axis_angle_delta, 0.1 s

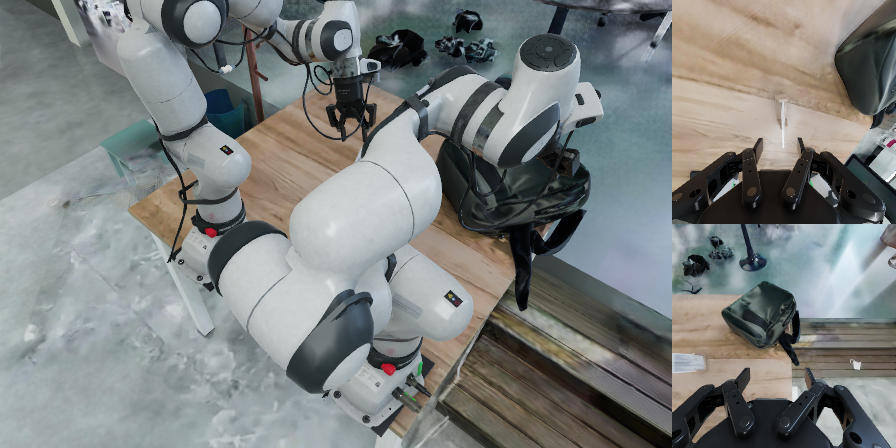R 350 -334 395, 48 -3 -88, -1 -100 3, 89. L 393 149 191, -16 -30 -94, 34 -91 23, 60. Camera -417 -476 1004, 50 43 -76, 65 -76 -1

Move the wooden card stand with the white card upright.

done
